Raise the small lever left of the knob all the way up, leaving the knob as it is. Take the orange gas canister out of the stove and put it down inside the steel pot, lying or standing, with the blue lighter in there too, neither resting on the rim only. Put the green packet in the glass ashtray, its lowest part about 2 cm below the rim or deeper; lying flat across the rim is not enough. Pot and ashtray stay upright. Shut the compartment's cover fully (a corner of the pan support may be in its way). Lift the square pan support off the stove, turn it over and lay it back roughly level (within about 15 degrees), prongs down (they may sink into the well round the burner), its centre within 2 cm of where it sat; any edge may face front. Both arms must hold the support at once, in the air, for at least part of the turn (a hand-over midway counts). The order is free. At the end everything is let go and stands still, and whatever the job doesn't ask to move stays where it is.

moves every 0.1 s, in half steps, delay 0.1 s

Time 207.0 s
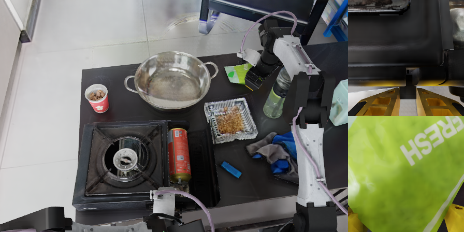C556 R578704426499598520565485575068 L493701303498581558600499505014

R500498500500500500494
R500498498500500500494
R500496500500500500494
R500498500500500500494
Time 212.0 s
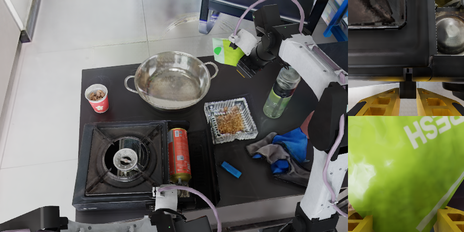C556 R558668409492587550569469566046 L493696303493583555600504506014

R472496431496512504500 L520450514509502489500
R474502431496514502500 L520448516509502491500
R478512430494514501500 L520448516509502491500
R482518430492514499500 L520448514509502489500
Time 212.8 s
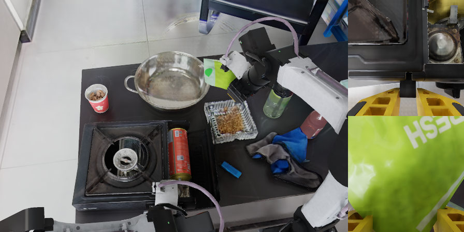C556 R550670386491590543572476565045 L493691303492583556600505506014

R526574451472512487500 L519468512509502489500
R529576452470512485500 L519468512509502489500
R528580461472510487500 L519468512507502489500
R524588467474510487500 L519470512507500489500
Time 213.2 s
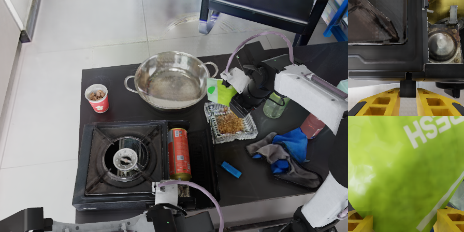C556 R553679377496595530573482566045 L493690303493583556600504506014

R520598478479508488500 L515476508507500491516
R513602490485506492500 L508488503505500495516
R511590495489506491500 L493508491500502502508
R511578493489506491500 L467550474490502515500
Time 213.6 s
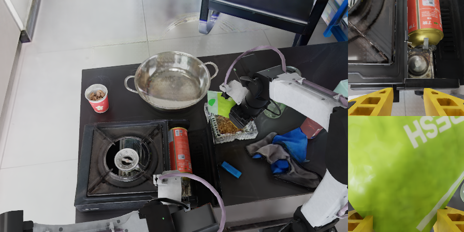C556 R554691374499597525574484566045 L499679308503577564599491507029

R511558493489506493500 L460560450484504520500
R511542495491506493500 L456558433482502520500
R511532495491506493523 L452538433482500520500
R510530497493506493523 L454516447484496518500
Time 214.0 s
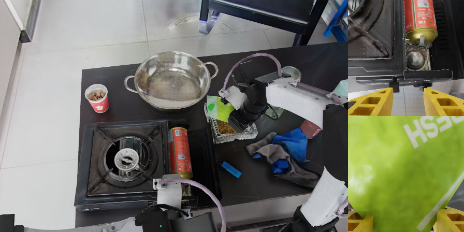C556 R554694374499597524574485566050 L498678303503577564600493503029

R510516497493506493511 L466518466485494512500
R510500497493506495500 L479530476487496508500
R510468499504504498500 L475550479484496514500
R507440507516504502500 L473558477484498518500
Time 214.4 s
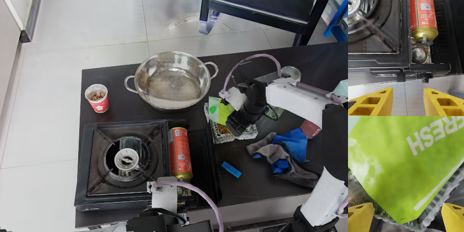C556 R555695373500598521574486566067 L496673301504576565600491504029

R503420512525504505500 L473558477484498518500
R505434509521504504500 L473558477484498518500
R507452505514504500500 L475558479484500518500
R506464503510504499500 L478552480486500516500
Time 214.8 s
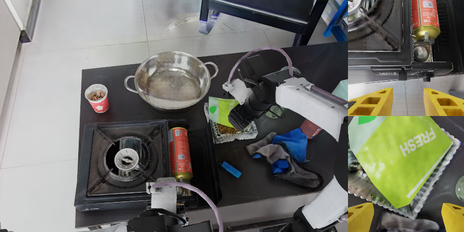C556 R554685374496595532575482564067 L495674300502578563600493506029

R506464503510504499500 L484534486489500511500
R506462503512504501500 L493516493495500505500
R506466503510504501500 L498506498
R506472503508504499500 L498504500
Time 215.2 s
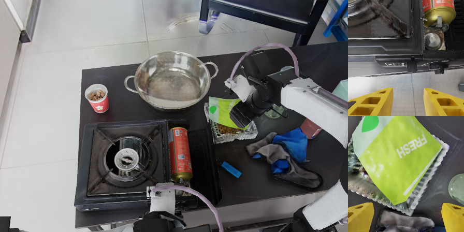C556 R554680374494593537575480563067 L493679298498581559600498506029

R506476501506504499500
R506478503506504499500
R506474503508504499500
R506478503506504499500
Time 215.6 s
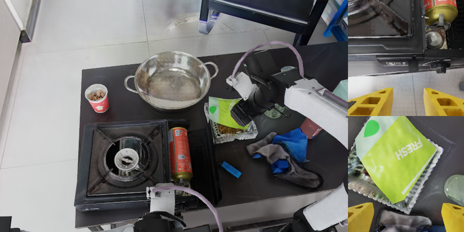C556 R554676374493591540575478562067 L493680298497581558600499506029

R506484503506504497500
R506490503
R506494503
R506494503
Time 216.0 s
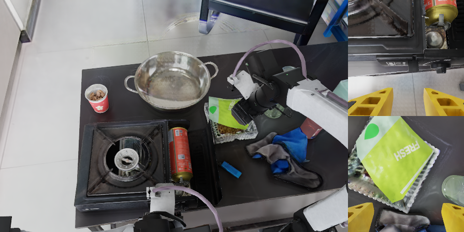C556 R555675374493591542576478561067 L493680298497581558600499506029

R506494503
R504494502
R502494502
R502496502
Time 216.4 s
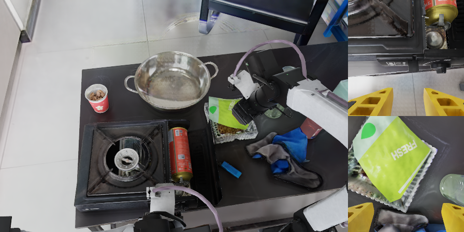C556 R556675375495590542576476560067 L493680298497581558600499506029

hold
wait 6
R498496502
R498496500
R498496502
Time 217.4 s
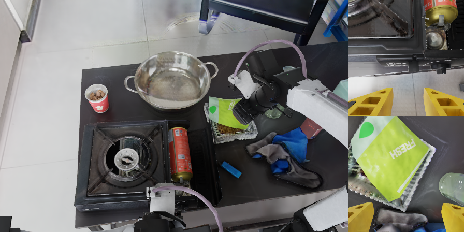C556 R556675374495591542576476560067 L493680298497581559600499506029

R498496502
R498496502
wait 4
R495504489498498502500 L476480501
R493510477496494504500 L454460503
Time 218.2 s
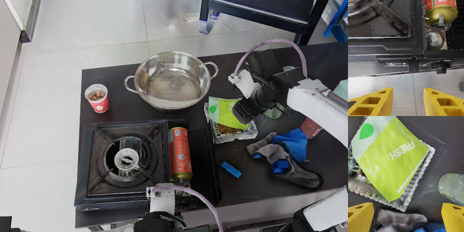C556 R556674375495590543577476560067 L492680298497581559600500506029

R491514471497494506500 L450450506
R489528459493492507495 L449442512501498492500
R486540451491490505495 L439446513
R487542457491490505500 L449454512
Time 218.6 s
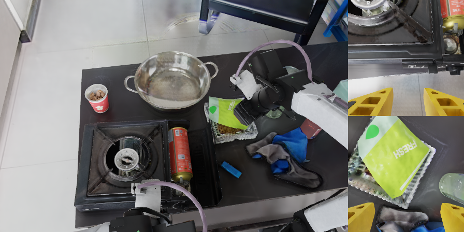C556 R555673371492590544576477561063 L482672298495581559600501507029

R487540455491490507500 L449456514499496494500
R486540451491490507500 L442458517498492496500
R487538457491490505500 L453464513497492494500
R485538455491490507495 L453462515497492492507
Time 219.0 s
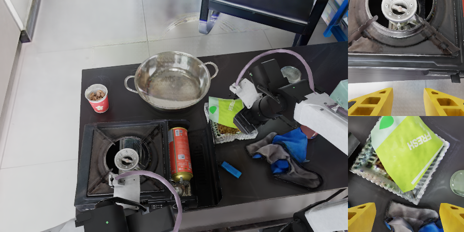C556 R553675366488590542574480564063 L471667301491581558599502513029

R487542453489490507495 L448460518497488490507
R489540457489490505500 L461464515497492490500
R487538455491490507500 L460462517499492490505
R486540449491490507500 L450462522497488490505
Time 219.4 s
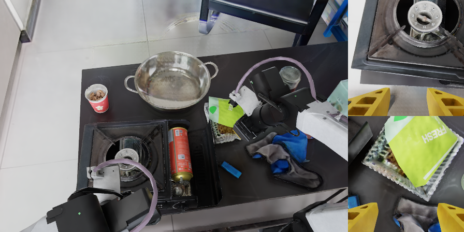C556 R552677361483590541573483567058 L462664304486582556598502521038

R489538455491490505500 L462466517497492490500
R487538457489492507495 L460464517499492490500
R487542453489490507495 L450464520497490492500
R489540457489492505495 L464468516499494492500
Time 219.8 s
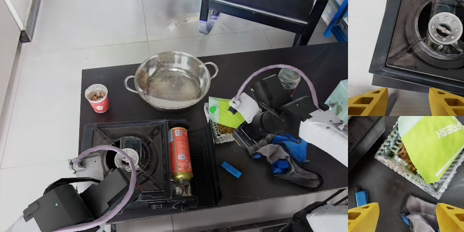C556 R551680356479590539570486570054 L452662307480583552594502533040

R489540453491490507495 L462464517501496492508
R486540451491490507500 L452464522501492490508
R491540455489492505500 L466464520503494490500
R489540455489492505500 L466460522503496490505
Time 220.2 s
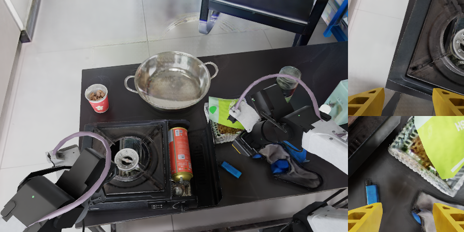C556 R549681351474589537568489573049 L442659310475584548591503542047

R488542451489492507500 L455460525503494490505
R491540455489492505500 L467464524505496491500
R491538457489492505495 L471466524503500494500
R491538457489492505495 L471466524503498494500
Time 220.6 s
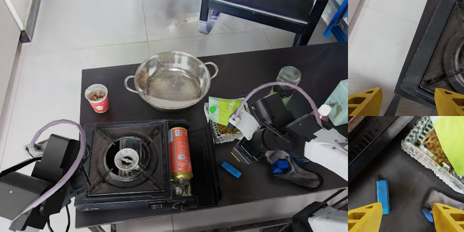C556 R548683347471589536566492574048 L435657312473585545587502549051

R491540455489492505500 L465462526505494493500
R494534464491494505500 L482468522505500493500
R494534468490494503495 L486470522507502493508
R495534470490494503495 L486470520509502493508
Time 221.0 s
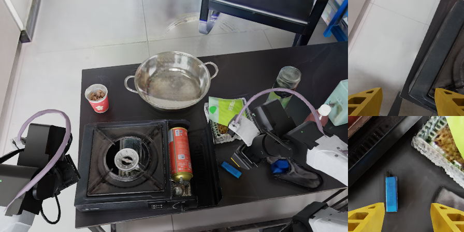C556 R547685343468588534564494576042 L429656314471587540584503554055

R494536468490494503500 L484466520509500495500
R497534470490496501500 L488468519509500495500
R497532470490496501500 L490470519509500495500
R497532472490496501500 L490470519509500495500
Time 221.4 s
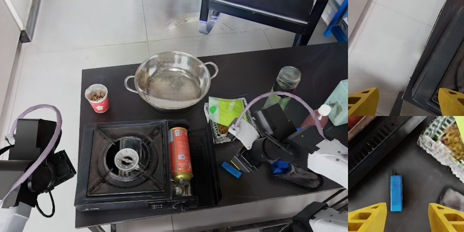C556 R546685341466588533563495577040 L425655315470587538582503556058

R499534472490496501500 L490468519509500495500
R499534474490496501500 L490468519511500495500
R499532476490496501500 L494470517511502495500
R499530478490496499500 L500472516511502495500
